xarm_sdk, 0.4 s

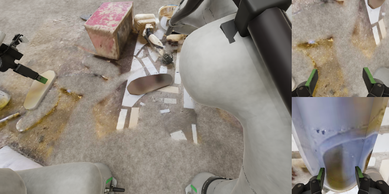R 624 -182 98, 2 2 -100, -100 7 -2, 62. L 367 483 208, 2 -42 -91, -40 -83 38, 90. Camera 72 -2 700, 44 7 -90, 8 -100 -4
right.set_servo_cartesian([623.9, -181.7, 98.2, -178.9, 1.4, -94.2])
right.set_gripper_position(579)
left.set_servo_cartesian([367.2, 483.1, 208.0, 157.2, -10.5, -21.1])
left.set_gripper_position(846)

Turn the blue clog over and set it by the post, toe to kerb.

right.set_servo_cartesian([633.7, -186.3, 32.7, -179.9, 0.2, -94.7])
right.set_gripper_position(257)
left.set_servo_cartesian([349.7, 546.4, 182.2, 165.6, -3.6, -13.8])
left.set_gripper_position(845)
